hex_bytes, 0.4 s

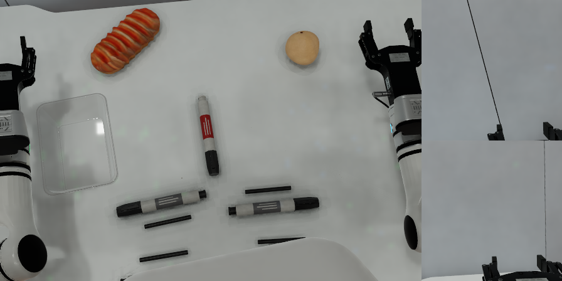R 287 650 450, -7 -1 100, 100 0 7, 62. L -320 624 399, -23 5 97, 95 22 21, 62. Camera 774, 0 93 37, 100 0 0

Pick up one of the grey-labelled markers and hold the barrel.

80080080080080080000077387B8846AB6DF7D4000
